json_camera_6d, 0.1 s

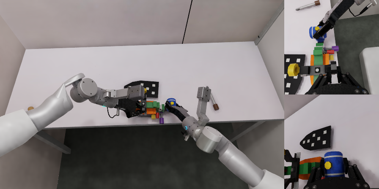R 132 44 854, -33 -42 85, 87 22 45, 40. L -3 63 787, 72 29 64, -1 92 -40, 12. Camera 867, -1 -47 -88
{"right": {"position": [0.132, 0.044, 0.854], "rotation": [0.374, -0.881, -0.289, 0.867, 0.222, 0.446], "gripper": 0.040}, "left": {"position": [-0.003, 0.063, 0.787], "rotation": [0.698, -0.282, -0.658, -0.009, 0.916, -0.402], "gripper": 0.012}}

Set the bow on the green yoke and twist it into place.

{"right": {"position": [0.132, 0.044, 0.854], "rotation": [0.373, -0.882, -0.288, 0.867, 0.222, 0.445], "gripper": 0.000}, "left": {"position": [-0.001, 0.063, 0.788], "rotation": [0.695, -0.315, -0.647, 0.040, 0.915, -0.402], "gripper": 0.000}}
